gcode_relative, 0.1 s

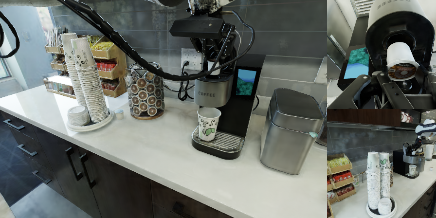R 740 -328 347, 45 -6 -89, 12 99 0, 45. Camera 178 -533 478, 70 53 -47, 59 -81 -3

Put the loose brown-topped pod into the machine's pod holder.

G91 G1 X0.3 Y0.3 Z-5.3 A0.0 B0.0 C0.0 S34.3
